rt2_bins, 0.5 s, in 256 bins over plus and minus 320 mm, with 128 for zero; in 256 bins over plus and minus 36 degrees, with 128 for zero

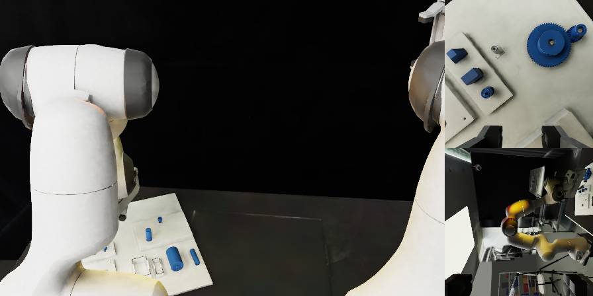R 401 -310 615, -40 91 -10, 4 -10 -99, 78. L 468 345 82, 0 -1 -100, 96 -29 1, 33. Camera -387 31 880, 84 3 -54, 4 -100 0

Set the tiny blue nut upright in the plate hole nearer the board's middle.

0 128 128 128 128 128 128 0 146 104 125 127 128 2 144
